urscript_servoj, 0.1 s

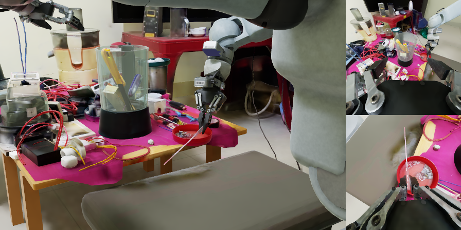R joints 29 63 -85 75 44 -1 -62, 462 1 28, -26 46 -85, 87 49 0, 9. L joints -51 -10 80 -80 -68 16 65, 546 338 319, 45 -76 -47, -86 -51 0, 101. Camera -410 625 398, 82 -50 -29, -52 -85 0
servoj([0.5033, 1.0959, -1.4844, 1.3082, 0.7606, -0.0141, -1.0765]) # right
rq_move(233) # right
servoj([-0.8876, -0.1710, 1.3972, -1.3905, -1.1817, 0.2764, 1.1373]) # left
rq_move(0) # left

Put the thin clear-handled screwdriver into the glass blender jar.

servoj([0.5216, 1.0889, -1.4796, 1.3141, 0.7674, -0.0211, -1.0980]) # right
rq_move(255) # right
rq_move(1) # left
